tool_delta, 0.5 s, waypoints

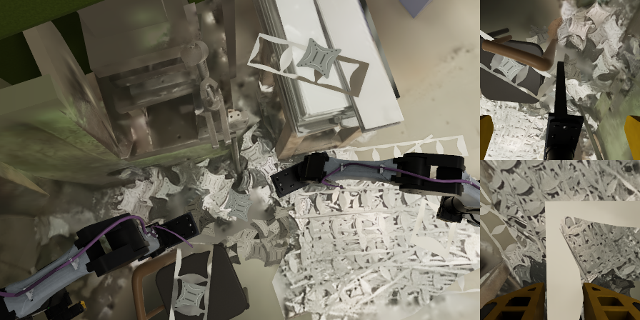R 697 1096 55, 18 98 -11, -40 -3 -92, 23. L -448 889 -155, 1 100 1, -52 0 86, 93. Camera 1759, 0 98 21, 100 0 0

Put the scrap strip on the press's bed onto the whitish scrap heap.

R529510507496508510486 L500501500500500500500
